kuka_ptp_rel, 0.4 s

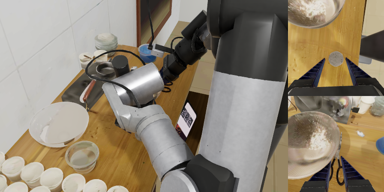R joints 18 -25 23 -125 -7 51 -83, 292 -165 11, 62 22 -75, 34 -94 0, 33. L joints -4 30 -29 -122 36 82 127, 230 81 15, 9 -42 -91, -98 -21 0, 73. Camera 0 586 636, 31 -69 -65, -91 -41 0

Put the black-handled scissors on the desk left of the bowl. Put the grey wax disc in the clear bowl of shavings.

R: GRIP(0.0)
L: GRIP(16.9)
